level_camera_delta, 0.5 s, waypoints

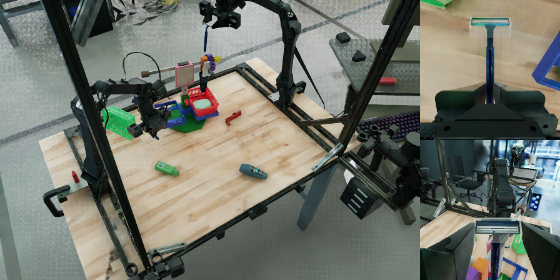R -4 620 1173, -58 17 -79, -81 -5 58, 41. L -239 976 915, 9 99 -9, 72 0 69, 8. Camera 1036, 0 74 67, 100 0 0

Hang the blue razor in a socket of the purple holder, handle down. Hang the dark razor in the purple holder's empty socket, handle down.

R503504491500500500459 L500500500500500500492
